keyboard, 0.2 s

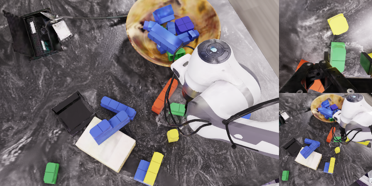R 160 853 304, 0 100 -1, -18 -1 -98, 58. Camera 930, 0 92 38, 100 0 0

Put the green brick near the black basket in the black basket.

-
